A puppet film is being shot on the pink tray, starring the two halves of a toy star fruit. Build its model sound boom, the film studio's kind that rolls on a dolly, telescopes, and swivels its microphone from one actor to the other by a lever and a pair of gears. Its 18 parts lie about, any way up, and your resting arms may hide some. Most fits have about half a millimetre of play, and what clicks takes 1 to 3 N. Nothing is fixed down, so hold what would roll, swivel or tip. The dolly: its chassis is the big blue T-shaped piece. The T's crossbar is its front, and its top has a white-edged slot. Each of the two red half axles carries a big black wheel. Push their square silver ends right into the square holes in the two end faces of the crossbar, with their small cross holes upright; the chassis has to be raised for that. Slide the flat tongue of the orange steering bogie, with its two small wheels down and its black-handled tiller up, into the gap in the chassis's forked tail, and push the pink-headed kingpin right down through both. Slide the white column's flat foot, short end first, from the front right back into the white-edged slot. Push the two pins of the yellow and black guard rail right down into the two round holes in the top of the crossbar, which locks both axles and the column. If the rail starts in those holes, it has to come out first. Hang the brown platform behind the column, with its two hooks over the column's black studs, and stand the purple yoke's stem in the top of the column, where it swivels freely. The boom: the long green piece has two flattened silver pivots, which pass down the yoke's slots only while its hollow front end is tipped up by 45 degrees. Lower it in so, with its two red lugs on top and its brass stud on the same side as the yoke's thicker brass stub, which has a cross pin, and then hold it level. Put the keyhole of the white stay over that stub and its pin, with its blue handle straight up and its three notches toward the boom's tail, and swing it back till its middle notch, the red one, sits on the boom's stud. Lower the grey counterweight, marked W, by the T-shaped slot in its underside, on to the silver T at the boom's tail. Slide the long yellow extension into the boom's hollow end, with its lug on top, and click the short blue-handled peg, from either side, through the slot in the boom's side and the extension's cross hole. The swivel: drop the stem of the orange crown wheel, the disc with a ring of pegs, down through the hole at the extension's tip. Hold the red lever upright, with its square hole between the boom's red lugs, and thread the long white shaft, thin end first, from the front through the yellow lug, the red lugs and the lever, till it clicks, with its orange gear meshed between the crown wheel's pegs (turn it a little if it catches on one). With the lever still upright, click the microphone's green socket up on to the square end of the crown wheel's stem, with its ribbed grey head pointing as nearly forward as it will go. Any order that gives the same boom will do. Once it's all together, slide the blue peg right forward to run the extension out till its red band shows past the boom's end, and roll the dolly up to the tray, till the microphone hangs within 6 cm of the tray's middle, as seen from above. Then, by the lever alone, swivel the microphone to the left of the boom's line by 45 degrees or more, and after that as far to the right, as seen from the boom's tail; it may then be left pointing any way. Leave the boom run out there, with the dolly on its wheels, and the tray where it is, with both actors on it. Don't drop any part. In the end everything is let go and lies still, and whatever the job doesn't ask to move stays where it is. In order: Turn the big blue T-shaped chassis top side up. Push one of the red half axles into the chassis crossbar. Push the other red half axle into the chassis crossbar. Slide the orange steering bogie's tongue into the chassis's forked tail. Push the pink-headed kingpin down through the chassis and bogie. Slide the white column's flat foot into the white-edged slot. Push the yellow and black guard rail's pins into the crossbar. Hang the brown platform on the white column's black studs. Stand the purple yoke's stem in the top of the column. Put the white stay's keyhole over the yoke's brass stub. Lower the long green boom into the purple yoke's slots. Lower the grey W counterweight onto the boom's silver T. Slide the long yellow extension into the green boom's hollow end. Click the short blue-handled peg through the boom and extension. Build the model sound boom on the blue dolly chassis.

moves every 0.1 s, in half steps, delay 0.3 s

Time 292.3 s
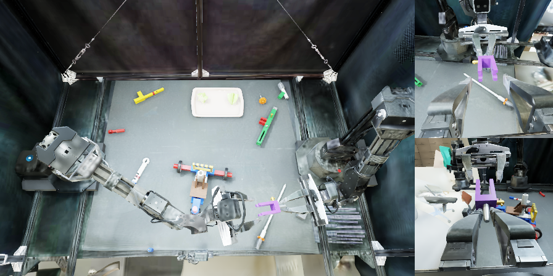C566 R552694285402495480480501598010 L534688281593531518519498402050

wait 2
L517506501501500498500
L530512502
L531514505
L532512512
L529508513
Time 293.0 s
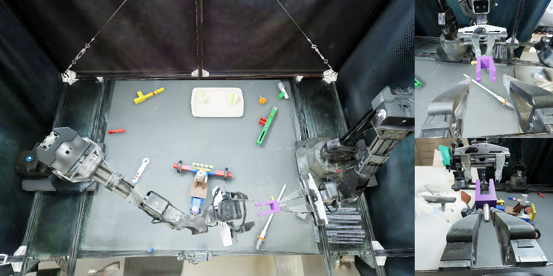C566 R552694285402495481481500598010 L535689280593531518519498402050

L526510511
L518508510
L517506507
L518506510
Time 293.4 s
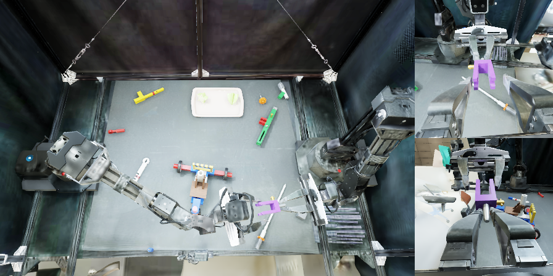C566 R552694285402495481481500598010 L540690281594530517519498402050

L520506509
L519508511
L518506510
L511502509
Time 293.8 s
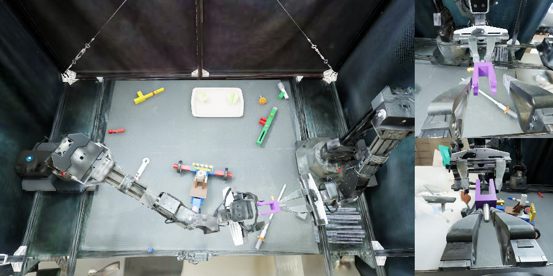C566 R552694285402495481481500598010 L542691281594530518519498402050

L506502507
L504500506
L504500506
L504502506
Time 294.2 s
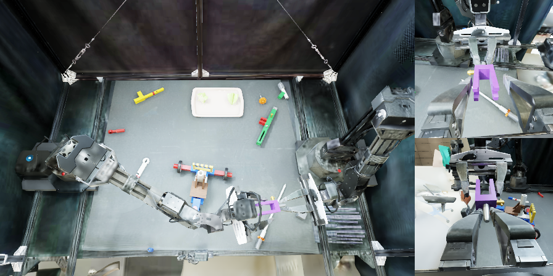C566 R552694285402495481481500598010 L545692282594530518519498402050

L502502505
L502500505
hold
hold
hold
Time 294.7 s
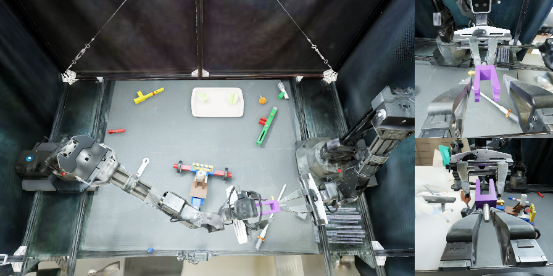C566 R552694285402495481481500598010 L545692282593531518520498402050

hold
L499502497502502501460
L500498500501500498460
L499500497500502500465
L499500497500502500468
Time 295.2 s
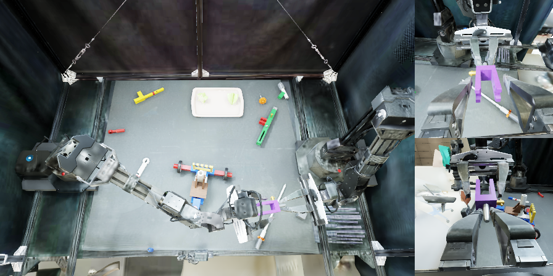C566 R552694285402495481481500598010 L545692283593531518520498402043

L499498497500500500468
L500498500500500500468
hold
hold
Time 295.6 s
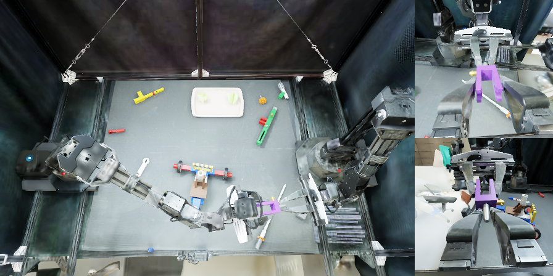C566 R552694285402495480480500598010 L545692283594530518519498402034

hold
hold
hold
R500500500498500499514
R499500502500500500511
R499500502500500500509
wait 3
R507502503
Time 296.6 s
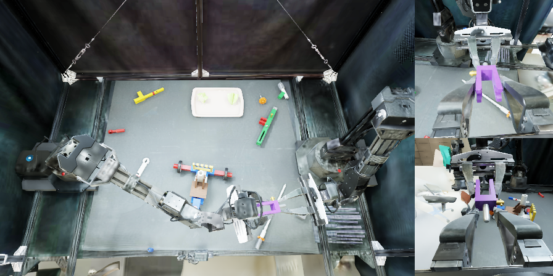C566 R552694285402495480480500598020 L545692283593531518519499402034

R514502502
R521500502
R522500501
R521502502
R519500502
R514500502
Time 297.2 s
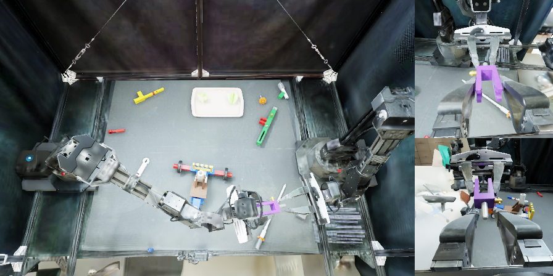C566 R554694286402495481481500598020 L545692283593531518519499402034

R513500501
R513502501
R514502502
R514502502
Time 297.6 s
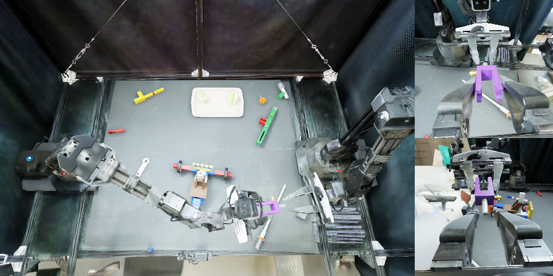C566 R556694286402495481481500598020 L545692283593531518519499402034

R513500501
R513502501
R513502501
R513502501
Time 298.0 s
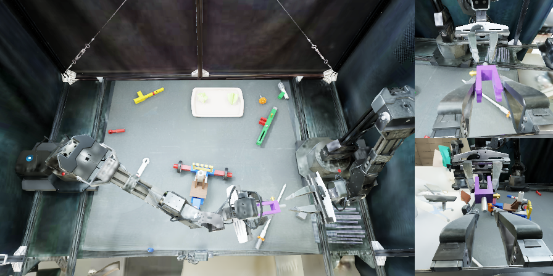C566 R558694287402495481481500598020 L545692283593531518519499402034

R515502500
R515502500
R513502501
R508502501
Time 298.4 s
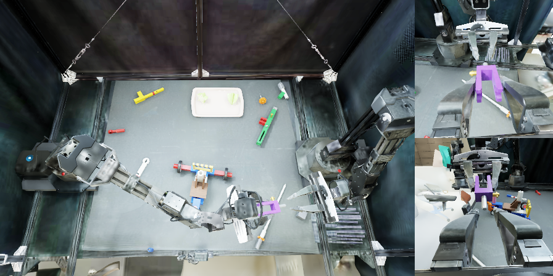C566 R560694287402495481481500598020 L545692283593531518519499402034

R504502500
R503502497
R503502499
hold
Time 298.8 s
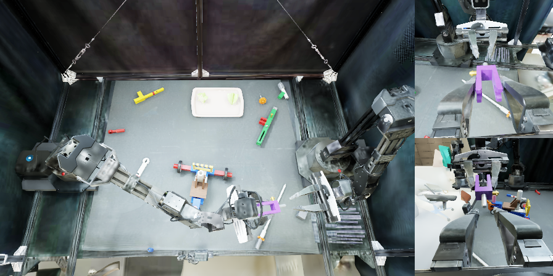C566 R561695287402495481481501598020 L545692283593531518519499402034

hold
hold
hold
hold
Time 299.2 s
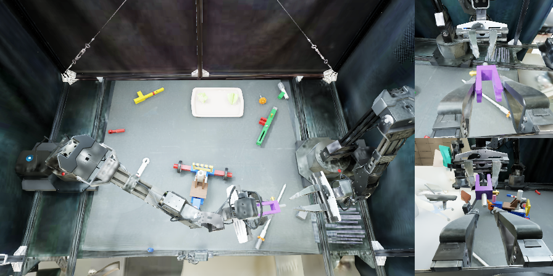C566 R562695287402495481481500598020 L545692283593531518519499402034

hold
L482498512498498506490
L464500524495498511490
L448494534492494523490
L444488539487492531490
L444490543483488539490
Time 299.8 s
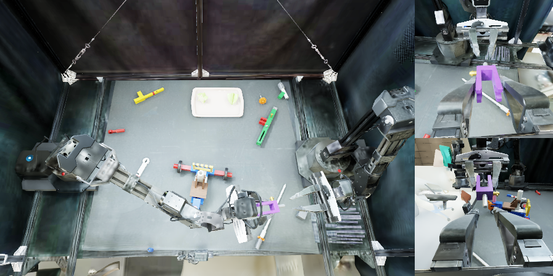C566 R562695287402495481481500598020 L545693283593532518519498402034

L444494548481488540490
L443496545481486540490
L445488542480486537490
L447484538480488537490
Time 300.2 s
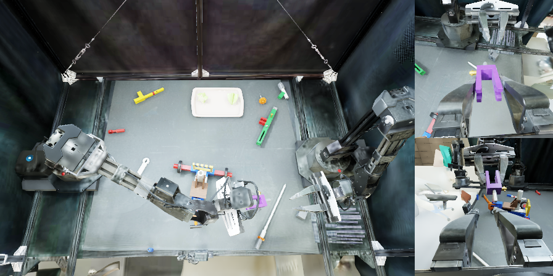C566 R562695287402495481481500598020 L536693287586548519522498403034

L448484539480488537490
L447484538480488537490
L447488538480488537490
L447486536480488537490
